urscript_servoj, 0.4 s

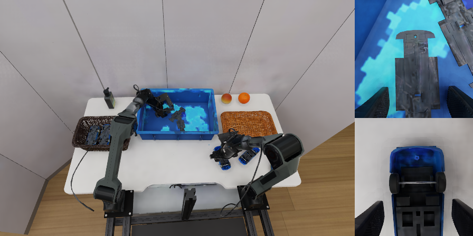R joints 25 90 -25 -13 22 27, 197 -220 39, 13 3 -99, 22 -98 0, 70. L joints -14 150 -121 -25 54 65, 520 92 17, 15 -40 -91, -92 -39 2, 59. Camera -192 35 1018, 55 -2 -84, -4 -100 0
servoj([0.4410, 1.5708, -0.4404, -0.2345, 0.3795, 0.4761]) # right
rq_move(75) # right
servoj([-0.2463, 2.6240, -2.1167, -0.4424, 0.9477, 1.1291]) # left
rq_move(104) # left

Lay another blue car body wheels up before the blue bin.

servoj([0.4372, 1.5860, -0.4261, -0.2334, 0.3585, 0.4770]) # right
rq_move(73) # right
servoj([-0.2457, 2.6309, -2.1150, -0.4426, 0.9387, 1.1229]) # left
rq_move(101) # left
